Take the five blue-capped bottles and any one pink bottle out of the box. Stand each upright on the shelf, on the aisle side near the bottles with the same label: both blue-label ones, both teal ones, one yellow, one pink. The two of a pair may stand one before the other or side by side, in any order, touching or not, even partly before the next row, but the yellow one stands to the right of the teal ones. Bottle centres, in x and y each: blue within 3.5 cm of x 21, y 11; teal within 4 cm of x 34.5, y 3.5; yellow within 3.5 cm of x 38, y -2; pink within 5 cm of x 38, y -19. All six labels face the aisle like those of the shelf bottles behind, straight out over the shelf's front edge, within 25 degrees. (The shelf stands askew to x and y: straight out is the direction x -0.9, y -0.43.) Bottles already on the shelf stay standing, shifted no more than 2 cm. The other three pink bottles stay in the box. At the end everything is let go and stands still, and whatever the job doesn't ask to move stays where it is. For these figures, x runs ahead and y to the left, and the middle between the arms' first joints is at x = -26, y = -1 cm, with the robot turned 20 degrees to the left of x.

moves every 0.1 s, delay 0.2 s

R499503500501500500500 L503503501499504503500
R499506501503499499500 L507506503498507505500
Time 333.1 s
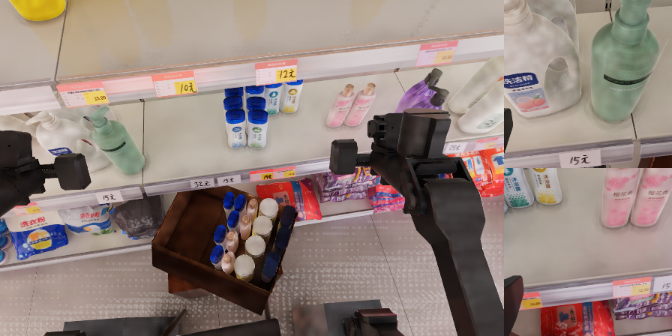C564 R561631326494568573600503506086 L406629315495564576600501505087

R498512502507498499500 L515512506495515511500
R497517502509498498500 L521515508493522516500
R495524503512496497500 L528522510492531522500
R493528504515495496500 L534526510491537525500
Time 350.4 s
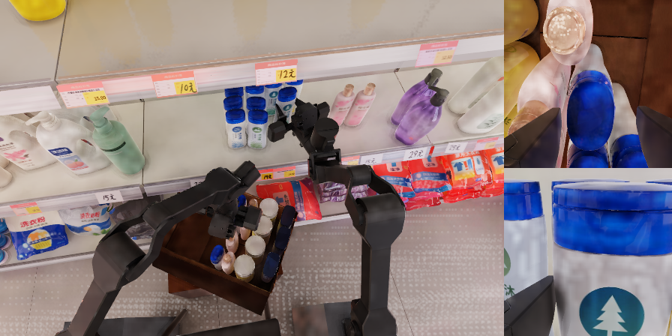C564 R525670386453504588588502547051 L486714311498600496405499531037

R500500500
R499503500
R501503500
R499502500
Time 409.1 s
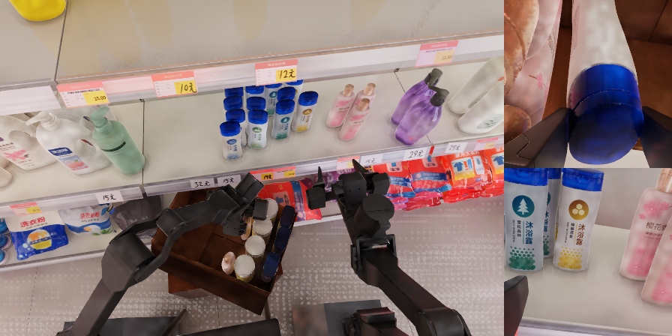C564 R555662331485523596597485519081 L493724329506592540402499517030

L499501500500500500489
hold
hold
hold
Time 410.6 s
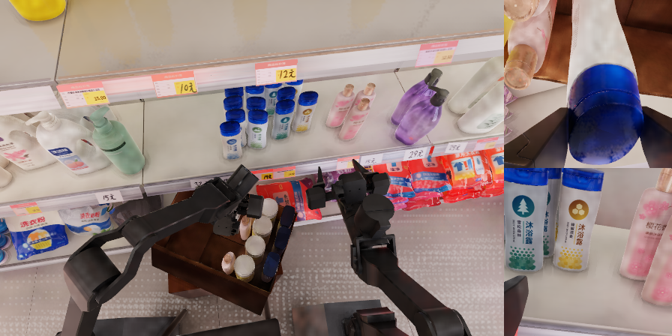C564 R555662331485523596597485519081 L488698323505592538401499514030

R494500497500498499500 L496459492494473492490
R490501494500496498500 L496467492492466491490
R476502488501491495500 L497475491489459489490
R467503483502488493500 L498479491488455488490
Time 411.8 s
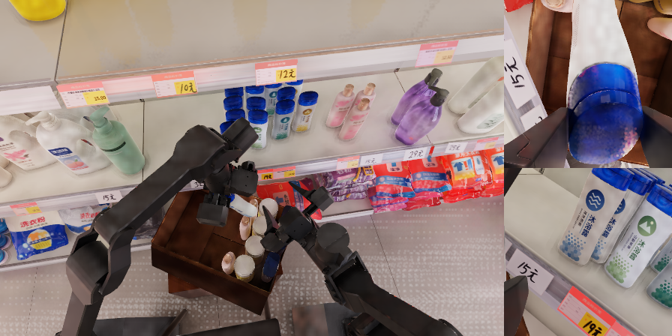C564 R512665308442525578565456562081 L484667310508600502501502400030

R473502486502490494500 L500484493490461490490
R482501491502493496500 L500486494492467491490
R493501497501497498500 L500491496495478494490
R497499499 L500493498497486496490
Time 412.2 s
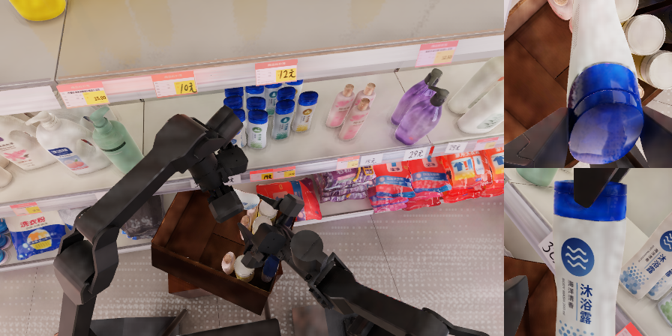C564 R501666302434528570552449569081 L485662307520598497550487414030

L500497499498494498490
L500498500
L501498500
hold
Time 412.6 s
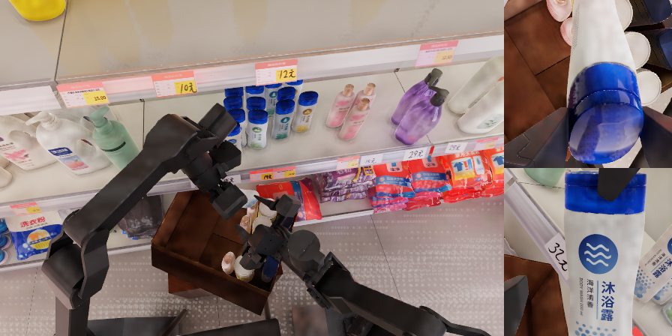C564 R500667302433528569550449570081 L485660306524597497564482425030

hold
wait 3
R497501504
R493503507
R487505514500501501494
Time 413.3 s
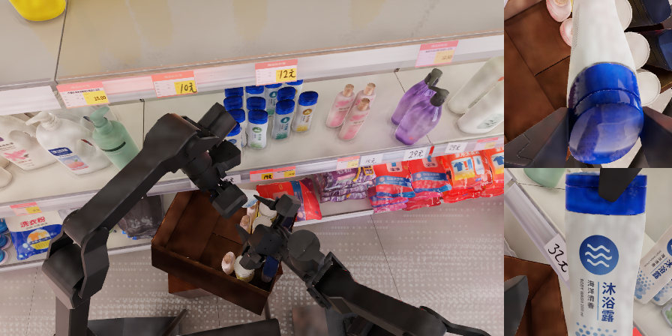C564 R499667302433528569550449570081 L485659307525597497564481425030

R483507520500501501494
R482506521500501501493
R483506518
R488505512
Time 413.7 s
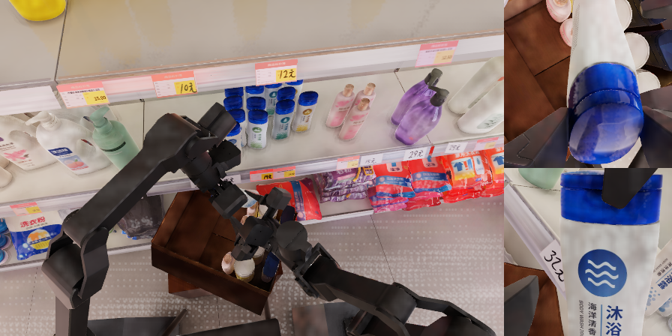C564 R493669309433528569551449569074 L485659307525597497564481425030

R492502508
R496501504500500500471
R499501501500500500471
R500501500500500500483
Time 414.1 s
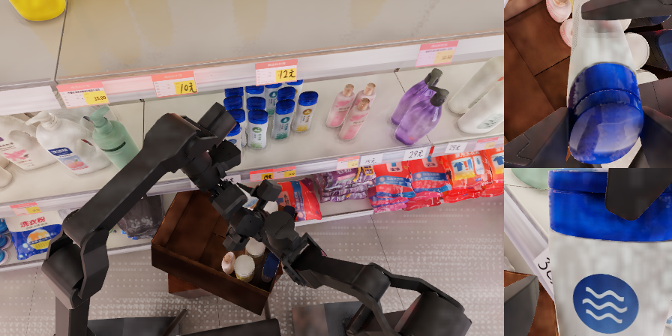C564 R489670313433528569551449569058 L485659307525597497564481425030

R501500500500500500490
R500501500500500500490
R501500501500500500490
hold
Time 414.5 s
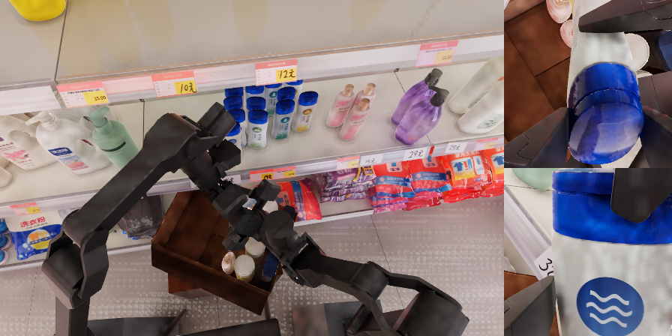C564 R489670312433528569550449569051 L485659307525597497564481425030

hold
L499500499500500500520
L499501500500500500520
L499500500500500500515
hold
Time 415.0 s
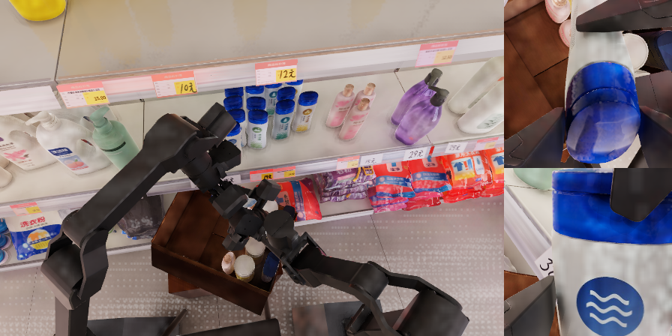C564 R490671312433528569550449570051 L485659306525597497563481425052

hold
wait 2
R502497503 L497498498
R505496505500501501490 L493496496
R511494510500503504490 L484492489501500501500
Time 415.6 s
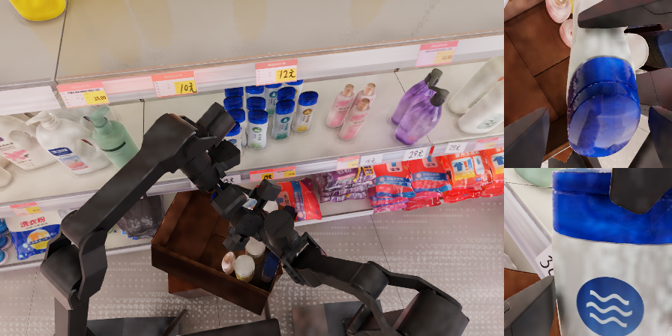C564 R490671313433528569550449570051 L485659306525597497564481425050

R515493514499504507490 L476490484500500502500
R521493521497509513490 L466490476500500505500
R524493524495512518490 L460491470500500506500
R524497527494516523490 L461495470501500507500
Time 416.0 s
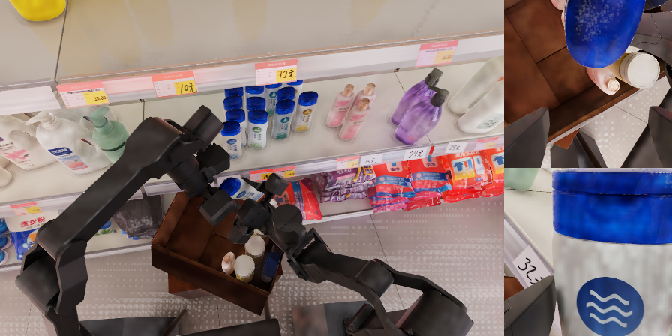C564 R495668319435523573559455567051 L476655300523597497564483425050

R522499528493518526490 L465498473501500506500
R516500530494517524490 L476500481500501505500
R510501532495515521490 L484500488500501503500
R503503534497511515490 L493500495
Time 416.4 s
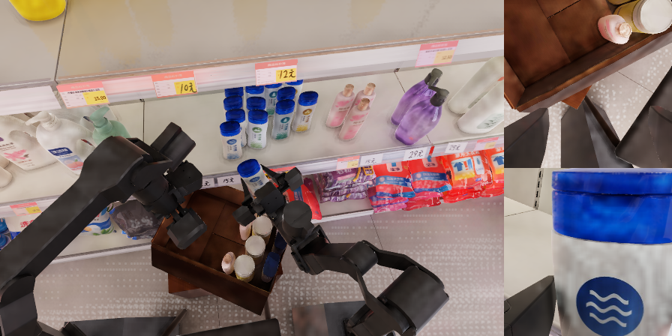C564 R503667330449511585584485552051 L462653289514599498565489425050

R498504535498507511490 L497500498
R492504533499503505490
R489503531499501503490
R490502524
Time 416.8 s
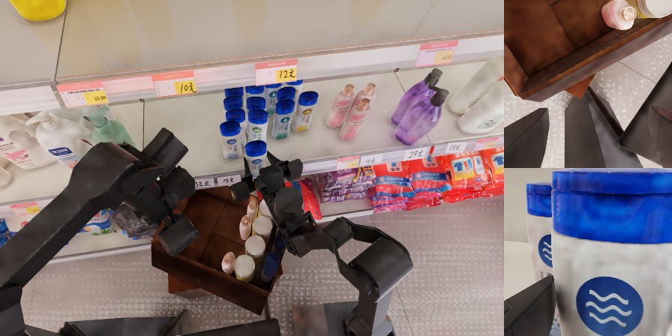C564 R503669344459506591591500541051 L461653288513599498565490424050

R491502518
R494501511
R497501506
R499503503
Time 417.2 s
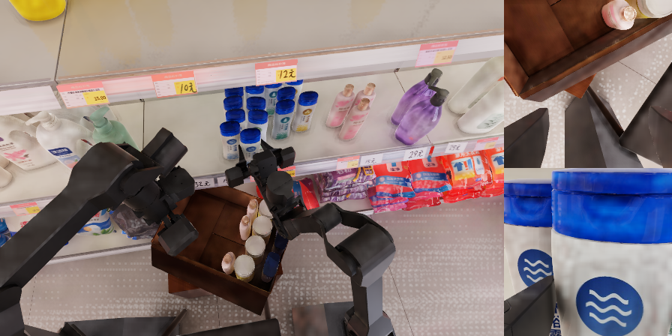C564 R499670352459507591591501541051 L461653288513599498565490424050

R499505501
R499506499
R499504499
R500503500
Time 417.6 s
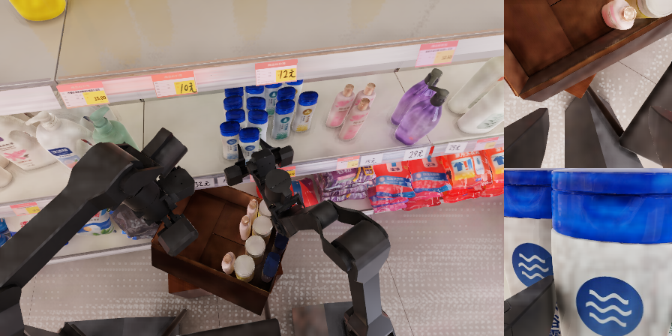C564 R499671352459506591591501541051 L461653288513599498565490424050

R500502500
hold
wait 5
R500501499500500499515
R500501499500500499515
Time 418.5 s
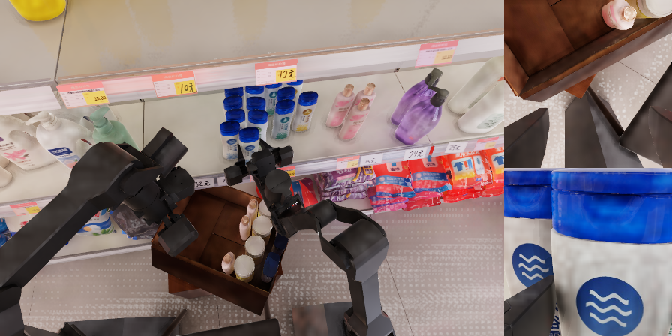C564 R499671353459506591591502541051 L461653288513599498565490424050

R500501500500500500512
hold
hold
hold
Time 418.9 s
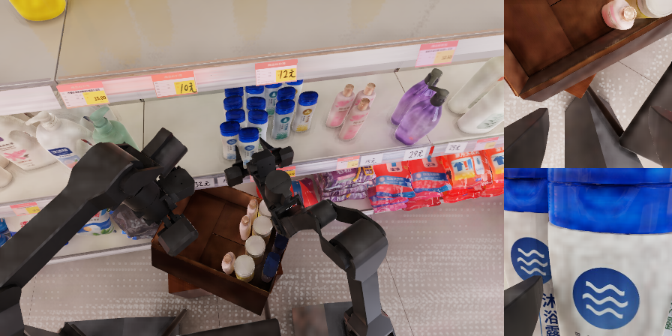C564 R499672352459507591591501541065 L461653288513599498565490424050

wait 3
R502500496
R504500492
R507500483
R510499477
R513499469
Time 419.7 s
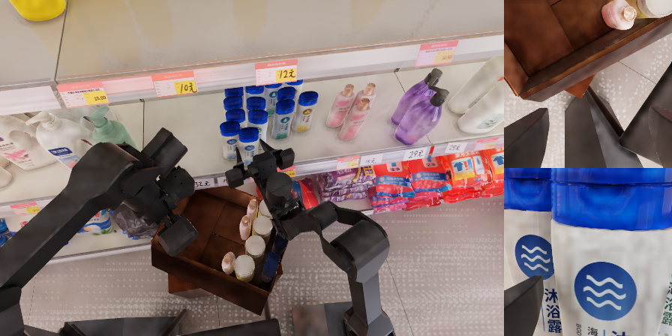C564 R500672350459506591591501541065 L461653288513599498565490424050

R516499466
R515499468
R513499472
R508499480
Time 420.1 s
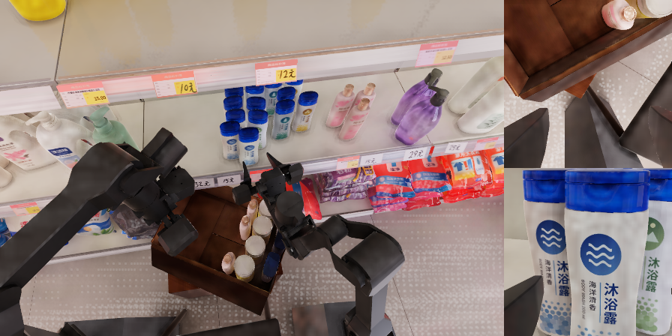C564 R506671337458506591591501542065 L461653288513599498565490424050

R506500487
R503499495
R502500498
hold
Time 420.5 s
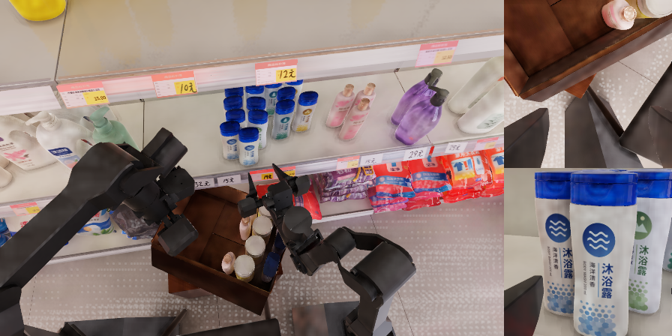C564 R508670331458506591591501542065 L461653288513599498565490424050

hold
hold
hold
hold
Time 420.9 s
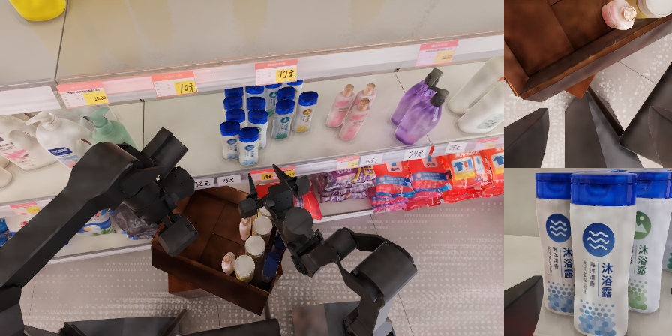C564 R508670331458506591591501542065 L461653288513599498565490424050

hold
hold
hold
hold
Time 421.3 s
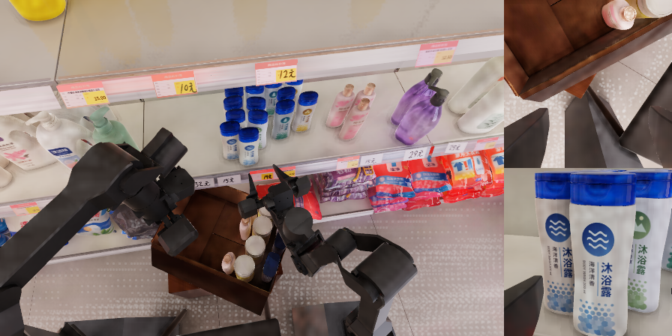C564 R508670330458506591591501542065 L461653288513599498565490424050

hold
hold
hold
hold
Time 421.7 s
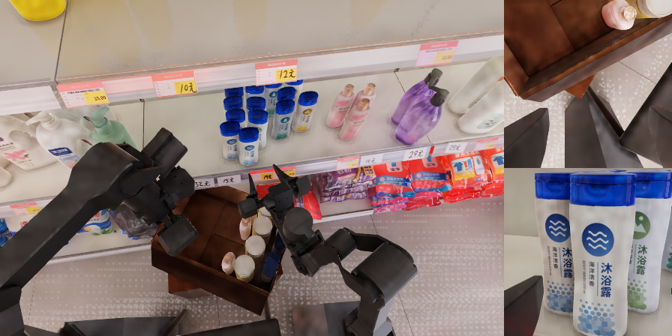C564 R508670330459506591591501541065 L461653288513599498565490424050

done
